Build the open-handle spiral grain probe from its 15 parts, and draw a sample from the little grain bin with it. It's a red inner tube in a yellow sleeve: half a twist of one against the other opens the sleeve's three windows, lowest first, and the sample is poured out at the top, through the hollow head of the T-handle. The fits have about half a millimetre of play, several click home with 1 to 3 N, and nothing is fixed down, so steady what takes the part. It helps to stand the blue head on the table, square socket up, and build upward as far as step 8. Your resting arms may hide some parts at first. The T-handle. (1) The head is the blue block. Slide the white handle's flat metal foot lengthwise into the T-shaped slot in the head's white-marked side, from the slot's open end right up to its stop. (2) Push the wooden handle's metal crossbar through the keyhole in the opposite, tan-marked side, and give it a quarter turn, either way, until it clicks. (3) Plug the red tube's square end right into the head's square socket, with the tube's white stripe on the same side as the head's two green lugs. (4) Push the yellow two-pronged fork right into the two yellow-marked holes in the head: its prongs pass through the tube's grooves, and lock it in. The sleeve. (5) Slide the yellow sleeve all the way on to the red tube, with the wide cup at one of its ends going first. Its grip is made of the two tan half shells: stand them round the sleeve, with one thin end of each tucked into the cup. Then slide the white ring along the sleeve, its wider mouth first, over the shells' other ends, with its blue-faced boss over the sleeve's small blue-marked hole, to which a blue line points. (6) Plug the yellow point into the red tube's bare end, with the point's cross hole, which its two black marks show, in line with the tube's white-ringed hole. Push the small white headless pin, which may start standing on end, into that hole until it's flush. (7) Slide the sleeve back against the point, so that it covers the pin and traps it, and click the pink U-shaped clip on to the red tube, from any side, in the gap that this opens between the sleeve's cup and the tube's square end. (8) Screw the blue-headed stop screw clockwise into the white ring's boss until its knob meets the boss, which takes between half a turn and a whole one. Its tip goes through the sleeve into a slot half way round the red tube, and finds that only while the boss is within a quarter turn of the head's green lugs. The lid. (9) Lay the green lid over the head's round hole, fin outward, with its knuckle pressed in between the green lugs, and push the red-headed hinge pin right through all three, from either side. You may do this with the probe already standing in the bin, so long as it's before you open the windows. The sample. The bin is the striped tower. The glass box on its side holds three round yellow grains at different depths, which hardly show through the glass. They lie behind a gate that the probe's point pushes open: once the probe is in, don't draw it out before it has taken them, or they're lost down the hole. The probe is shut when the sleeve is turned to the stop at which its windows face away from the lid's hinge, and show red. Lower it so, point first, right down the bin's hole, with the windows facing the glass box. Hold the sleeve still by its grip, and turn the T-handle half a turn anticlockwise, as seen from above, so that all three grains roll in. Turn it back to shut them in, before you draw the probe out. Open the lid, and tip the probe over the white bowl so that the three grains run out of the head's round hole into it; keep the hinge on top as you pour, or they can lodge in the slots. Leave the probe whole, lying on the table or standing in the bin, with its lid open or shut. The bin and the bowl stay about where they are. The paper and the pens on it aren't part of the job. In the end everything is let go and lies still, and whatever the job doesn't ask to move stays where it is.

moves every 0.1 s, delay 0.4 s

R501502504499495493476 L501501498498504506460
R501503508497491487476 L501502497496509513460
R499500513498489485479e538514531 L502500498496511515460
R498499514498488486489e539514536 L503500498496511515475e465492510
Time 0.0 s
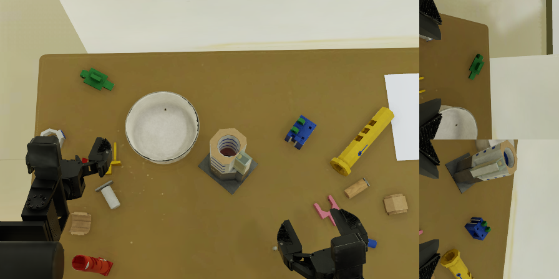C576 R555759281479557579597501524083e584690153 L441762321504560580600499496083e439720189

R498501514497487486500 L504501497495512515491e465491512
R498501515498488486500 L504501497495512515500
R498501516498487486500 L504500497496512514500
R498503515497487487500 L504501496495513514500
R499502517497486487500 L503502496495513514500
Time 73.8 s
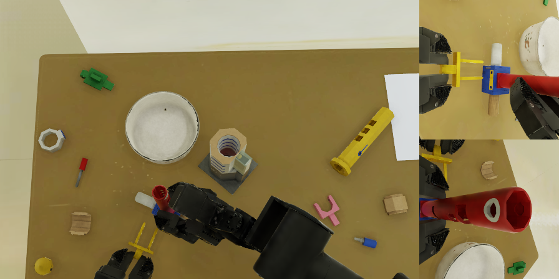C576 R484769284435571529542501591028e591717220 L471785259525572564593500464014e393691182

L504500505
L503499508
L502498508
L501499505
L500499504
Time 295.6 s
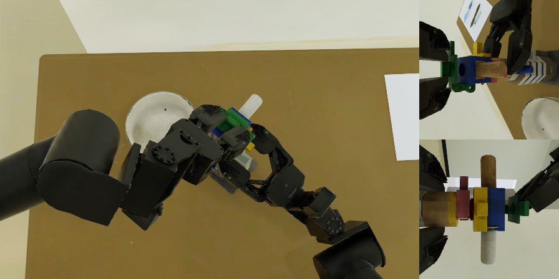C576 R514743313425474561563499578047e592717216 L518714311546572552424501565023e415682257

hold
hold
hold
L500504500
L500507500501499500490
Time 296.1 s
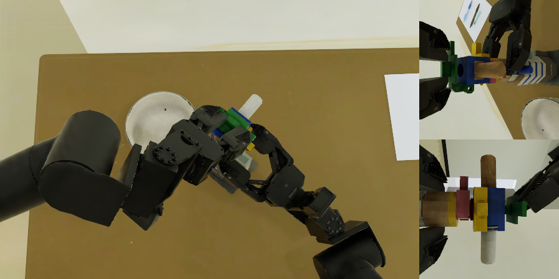C576 R514743313425474561563499578047e592717216 L518715311546572552424501565023e415683257

L500506499
L500506498
L500506499
L500504499
L500504498
L500505499
L501504499
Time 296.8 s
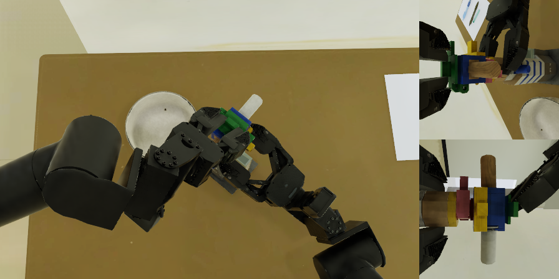C576 R514743313425474561563499578047e592717216 L518718311545571554424500565023e415684256

L500503498
L500503498
L500503498
L500503498
L500503498
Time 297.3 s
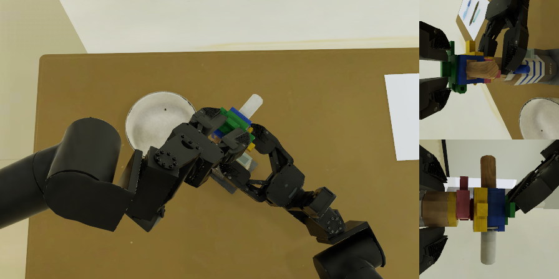C576 R515743313425474561563499578047e592717216 L518719311546571554424500565024e415685255

L500503498
L500503498
L500502499
L500500500
L499500500500500500514
L499501500500500500513
L500501500500500500511
L500499500500500500505
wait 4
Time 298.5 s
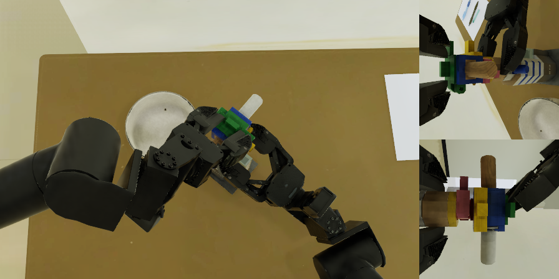C576 R515743313425474561563499578047e592717216 L518719311546571553424500565034e414685255

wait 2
L492492492
L485485483499500501500
L476488482496498502494
L470495485494497502494
L477499492496498501495
L477505496496497502500
L472513494493497502500
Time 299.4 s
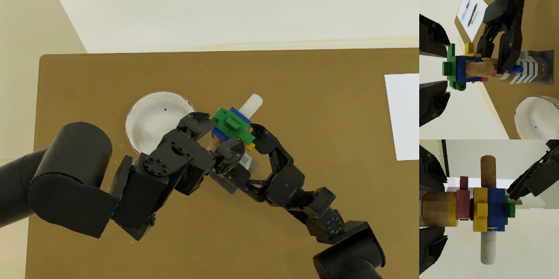C576 R515743313425474561563499578047e592717216 L513716306544573552423501564035e411683254

L467516495492496503500
L468519497493496503500
L470522499494496503500
L470524499493496503500
L481515499495497502500
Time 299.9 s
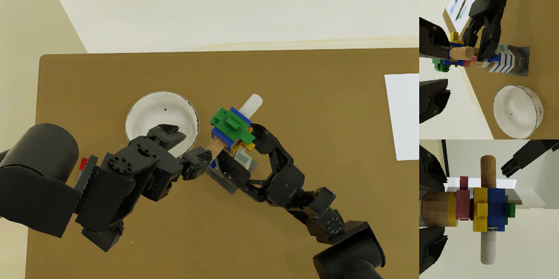C576 R515743313425474561563499578047e592717216 L499718303539580546420504560030e402679249

L483516500496497501500
L478522500495497502500
L471527501494496503500
L483517501496498502500
L483518501496498502500
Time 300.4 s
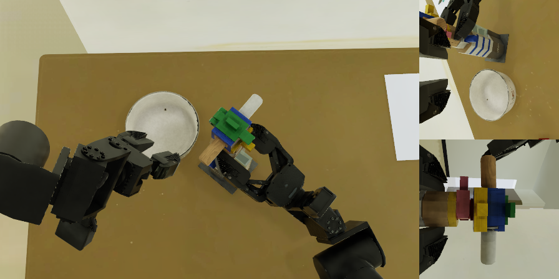C576 R515743313425474561563499578047e592717216 L486727303533586540416506554030e397677244

L479523502495497502500
L473528503495496503500
L484518501497498502500
L484519500496498502500
L480524502495497502500
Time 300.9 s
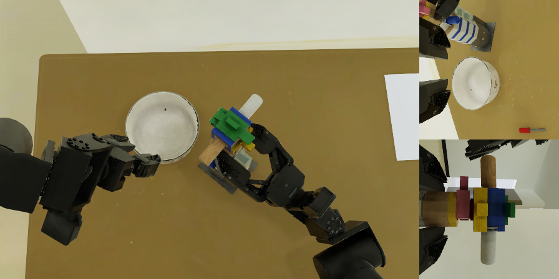C576 R515743313425474561563499578047e592717216 L476737304528590534414507550030e395677241

L475529503494496503500e503508498
L485519501496498502500e503507498
L486518502497498501500
L481523504496497502500
L475529503494496503500
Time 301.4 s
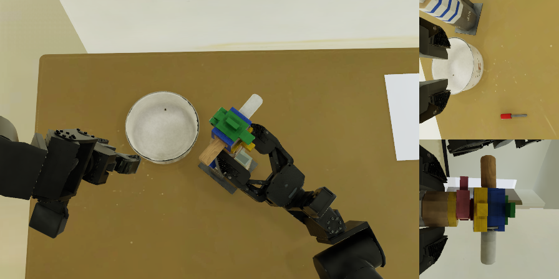C576 R515743313425474561563499578047e592717216 L465749306522593529411507545030e394678239

L487519501496498502500
L485518502496497503500
L481523503495496503500
L476528504495496504500
L486518502497498502500
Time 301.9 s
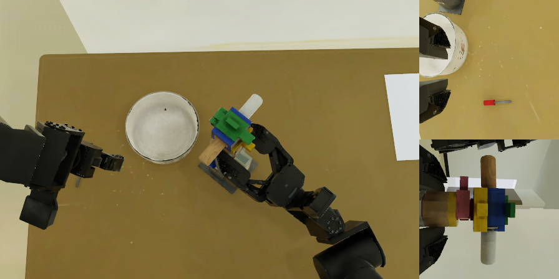C576 R515743313425474561563499578047e592717216 L456760308517596523408507539030e396681240

L488515501496498502500
L486516502496497503500
L485516502496497503500
L489513501496498502500
L491510501497498502500
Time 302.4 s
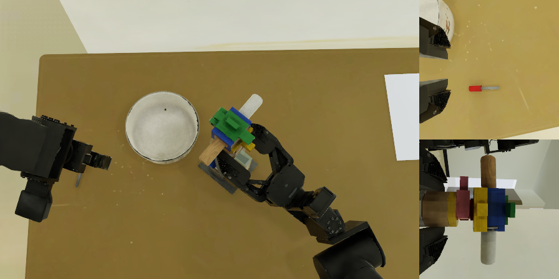C576 R515743313425474561563499578047e592717216 L447770309511598517406504534030e399682242

L495507501e501495505
L495506500499499501500e500494504
L493505501
L494506500498499501500
L494506501498498502500
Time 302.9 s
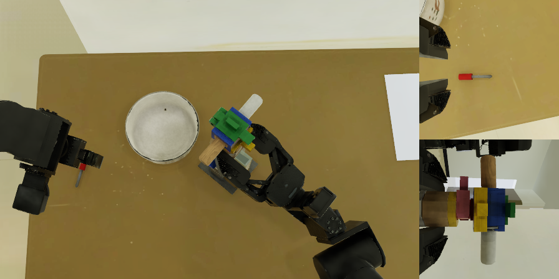C576 R515743313425474561563499578047e592717216 L441776310506599511404502530030e402683246

L496505501
L496505500499499501500
L498503500
hold
hold
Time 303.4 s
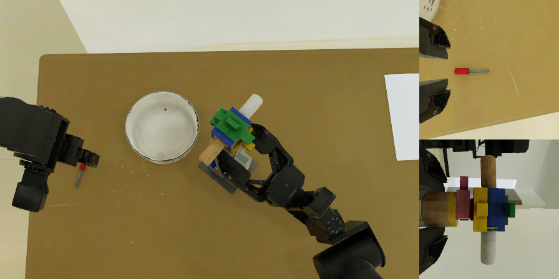C576 R515743313425474561563499578047e592717216 L438779311504600509404501527030e403682248

hold
L500511500
L500519501
L500517499
L500513499
L500512501
